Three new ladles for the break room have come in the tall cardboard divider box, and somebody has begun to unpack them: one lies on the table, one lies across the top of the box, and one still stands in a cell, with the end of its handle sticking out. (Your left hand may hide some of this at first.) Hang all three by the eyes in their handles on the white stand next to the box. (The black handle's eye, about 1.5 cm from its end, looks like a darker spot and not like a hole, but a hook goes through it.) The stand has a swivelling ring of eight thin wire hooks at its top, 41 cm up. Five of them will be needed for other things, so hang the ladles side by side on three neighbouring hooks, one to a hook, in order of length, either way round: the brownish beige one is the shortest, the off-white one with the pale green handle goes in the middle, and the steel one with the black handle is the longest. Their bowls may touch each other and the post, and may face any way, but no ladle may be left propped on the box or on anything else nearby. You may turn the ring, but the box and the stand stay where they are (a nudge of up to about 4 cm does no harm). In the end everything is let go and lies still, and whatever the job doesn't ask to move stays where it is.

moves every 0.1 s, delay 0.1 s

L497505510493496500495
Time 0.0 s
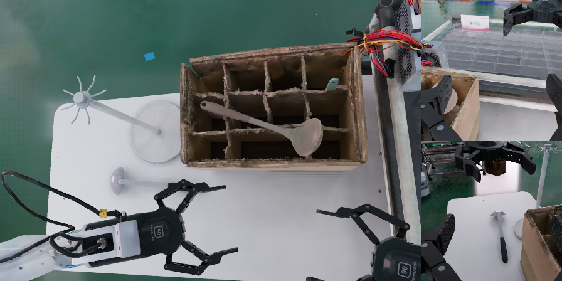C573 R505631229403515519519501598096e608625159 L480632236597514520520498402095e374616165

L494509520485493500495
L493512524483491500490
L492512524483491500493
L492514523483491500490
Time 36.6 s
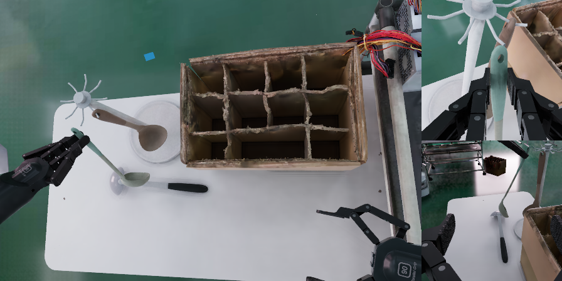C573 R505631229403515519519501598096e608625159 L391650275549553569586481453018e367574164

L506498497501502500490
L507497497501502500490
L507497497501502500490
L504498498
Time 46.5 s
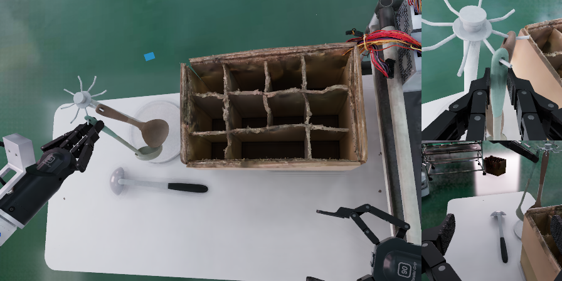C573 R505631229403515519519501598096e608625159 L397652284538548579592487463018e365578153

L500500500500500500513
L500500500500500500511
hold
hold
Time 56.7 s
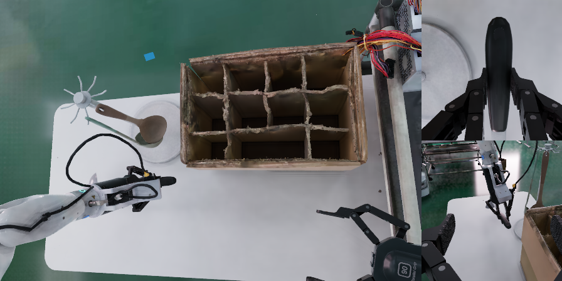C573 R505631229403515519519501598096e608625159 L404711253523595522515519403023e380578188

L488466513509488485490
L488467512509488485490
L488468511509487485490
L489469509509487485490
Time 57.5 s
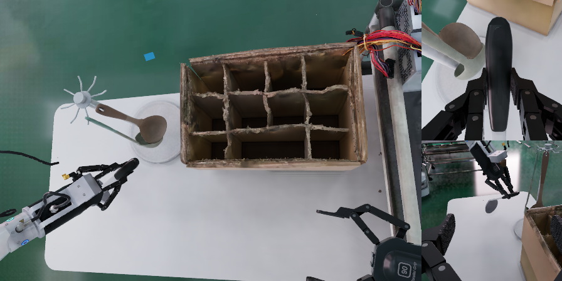C573 R505631229403515519519501598096e608625159 L395686262545571554554525420023e367585163

L488468510508487486490
L487467511508487485490
L488467511509488485490
L486467511508487485490
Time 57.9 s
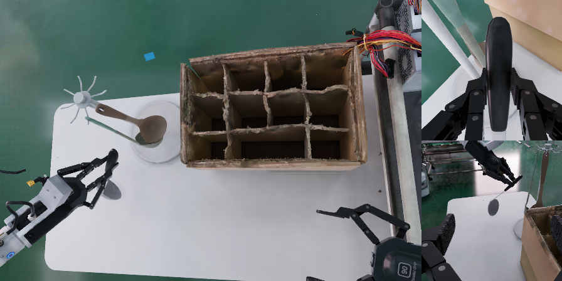C573 R505631229403515519519501598096e608625159 L391674266548555569572521434023e365587156

L486466513508487485490
L487465515509488485490
L488465514509489484490
L487464517509489485490
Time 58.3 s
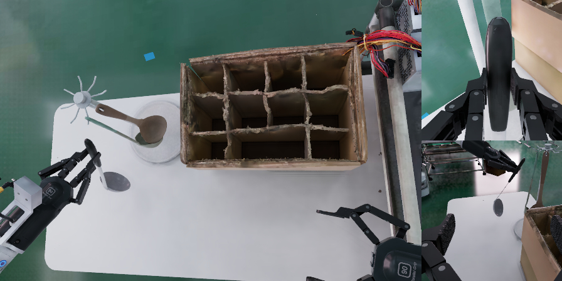C573 R505631229403515519519501598096e608625159 L386662271545537582585510449023e364589153

L488465519510489485490
L495477512507494490490
L499492504502498496490
L500497501
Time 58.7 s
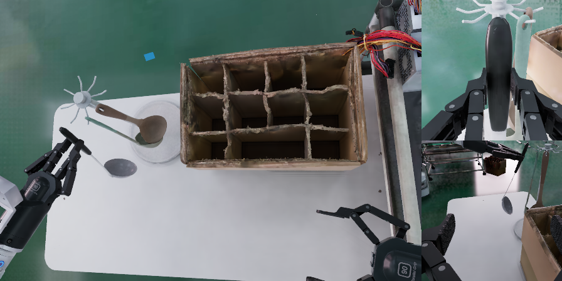C573 R505631229403515519519501598096e608625159 L383653276541525588590502457023e364590153

L500497501
L500496502
L500496502
L499497501
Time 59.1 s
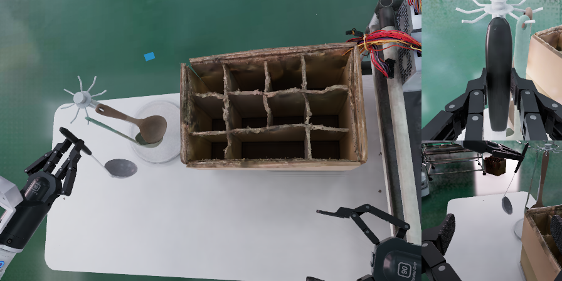C573 R505631229403515519519501598096e608625159 L383653276541525588591502458023e364590153

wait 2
L500499501
L500500502
L500500503499501500490
L501501503
L503501503
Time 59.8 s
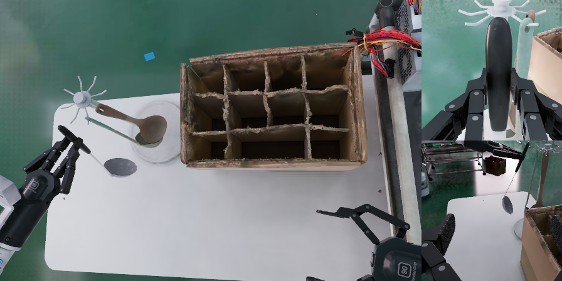C573 R505631229403515519519501598096e608625159 L383652277541525588590502457023e365590154

L504502503
L503502503
L502502503
L503503503
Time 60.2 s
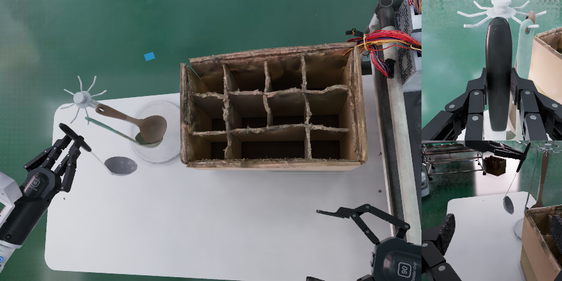C573 R505631229403515519519501598096e608625159 L384653278541525588590502457023e365591155

L502502504
L502502504
L502503505
L504503506
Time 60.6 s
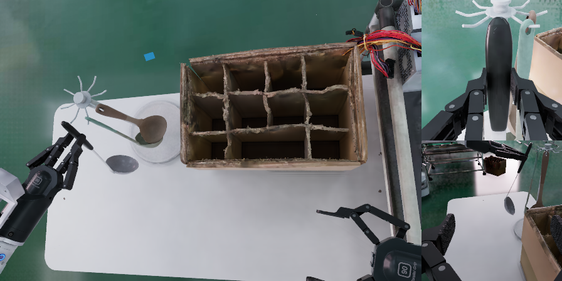C573 R505631229403515519519501598096e608625159 L384654279541525587590502457023e365591156

L504502506
L503502506
L504503506
L504503507503500499490
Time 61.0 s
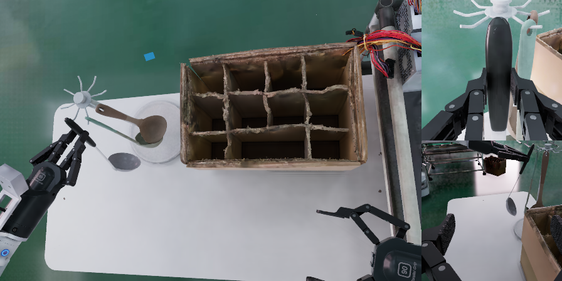C573 R505631229403515519519501598096e608625159 L386655281542525587590502457023e366593158

L503503507506499498490
L505504504504499497490
L504503503505499497490
L503500504508498497490
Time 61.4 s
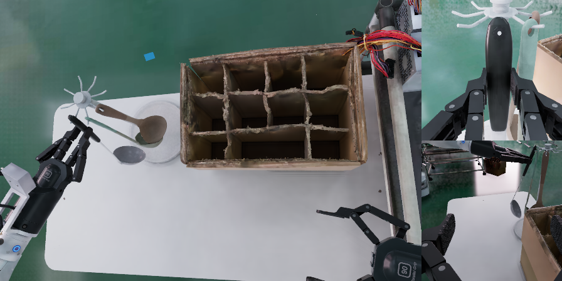C573 R505631229403515519519501598096e608625159 L386655284540517590591502459023e367599160

L504503502505499497490
L503502501
hold
hold
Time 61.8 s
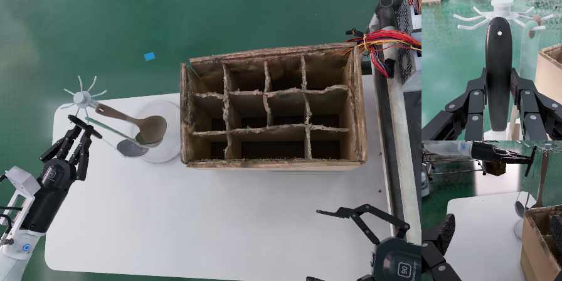C573 R505631229403515519519501598096e608625159 L387656285540512591592502460023e368604162

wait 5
L500500500500500500506
hold
hold
hold
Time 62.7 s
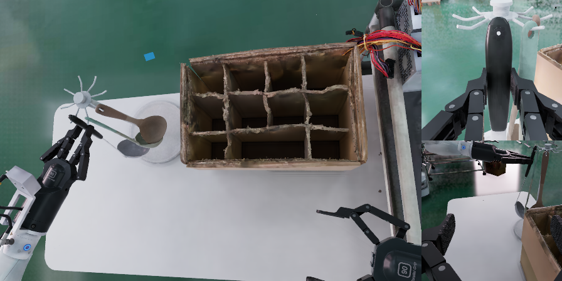C573 R505631229403515519519501598096e608625159 L387656285540512591591502460023e369604162

hold
L500500500500500500514
L500500500500500500513
L500501500499500500510
hold
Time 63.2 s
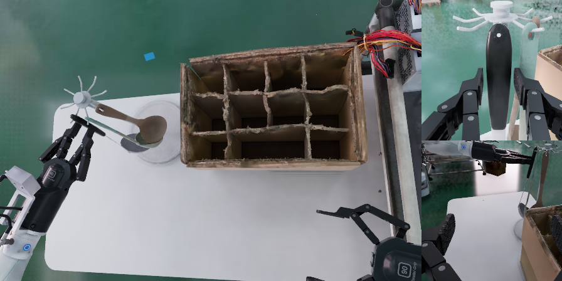C573 R505631229403515519519501598096e608625159 L387655285540512591591501460035e368604162

hold
L501502499
L501502499
L497500491
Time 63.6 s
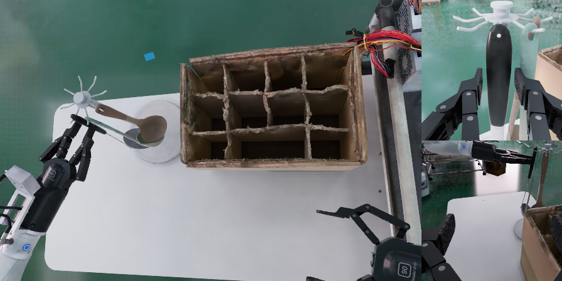C573 R505631229403515519519501598096e608625159 L387655285540513591591501460035e368603161

L493499483
L490499475
L489498473
L489497476
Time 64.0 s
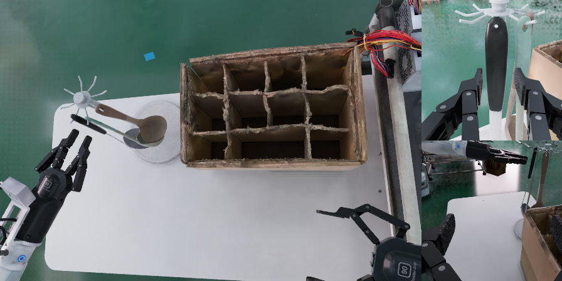C573 R505631229403515519519501598096e608625159 L384655276540513591591501459035e367602158

L492497481
L494498485
L494499488
L495499490
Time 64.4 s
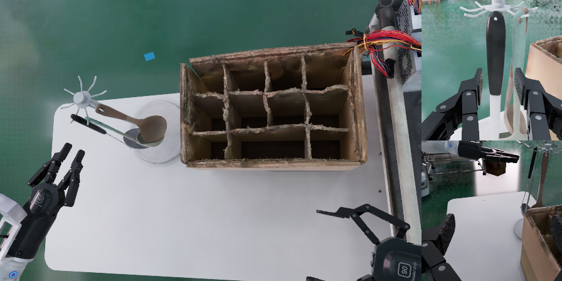C573 R505631229403515519519501598096e608625159 L381655270540513591591501459035e366601155

L496499491
L497499492
L497499493
L497499493
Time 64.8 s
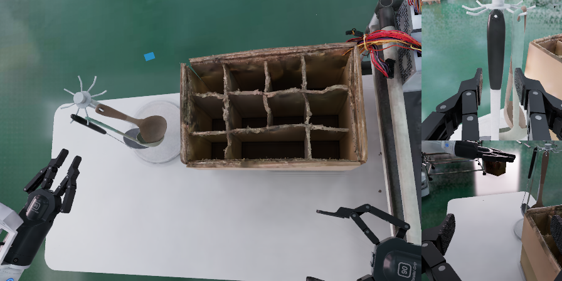C573 R505631229403515519519501598096e608625159 L380654267540513591591501459035e366601154

L497499493
L498499496
L499500498
hold
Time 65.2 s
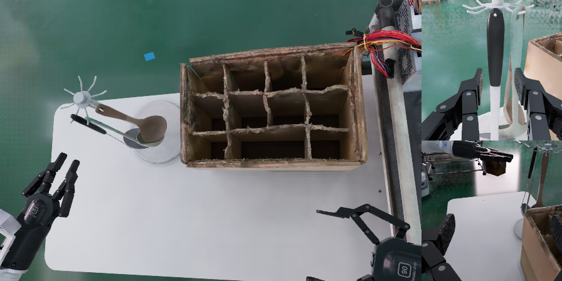C573 R505631229403515519519501598096e608625159 L379654265540513591591501459035e366601154

hold
hold
hold
hold
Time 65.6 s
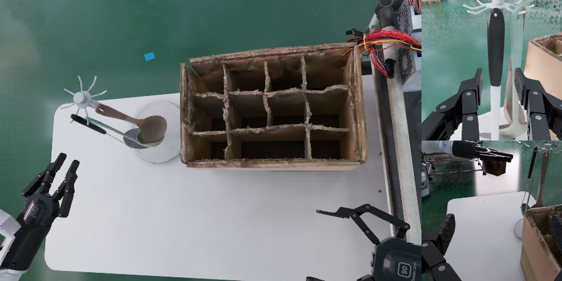C573 R505631229403515519519501598096e608625159 L379654265540513591591501460035e366601154

hold
hold
hold
hold
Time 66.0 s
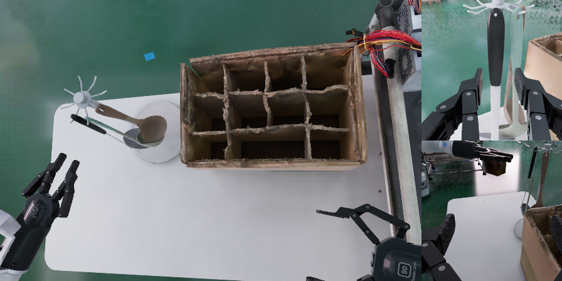C573 R505631229403515519519501598096e608625159 L379654265540513591591501460035e366601154

hold
hold
hold
hold
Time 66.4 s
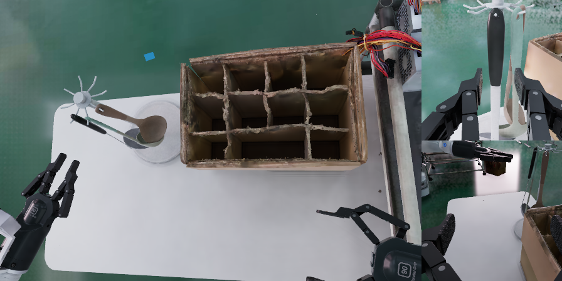C573 R505631229403515519519501598096e608625159 L379654265540513591591501460035e366601154

done
